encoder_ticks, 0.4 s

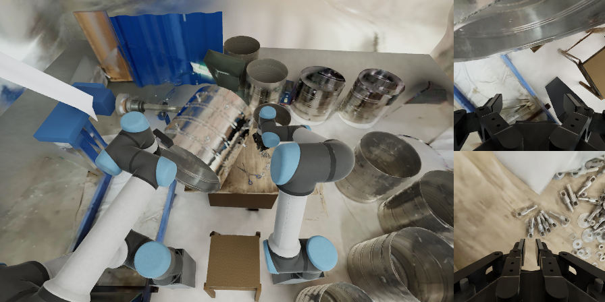R joints -180 -65 103 -128 -90 50, 590 -177 67, 0 0 -100, -77 -64 0, 16. L joints -205 -117 117 -89 -90 17, 324 310 310, 0 0 -100, -67 -74 0, 85. Camera -126 40 1070, 57 -2 -82, -3 -100 0
-4,1313,3218,590,1025,2620,16,-282,711,3376,1033,1027,2247,85

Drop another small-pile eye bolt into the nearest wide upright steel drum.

-4,1356,3236,528,1025,2670,16,-282,711,3376,1033,1027,2247,85
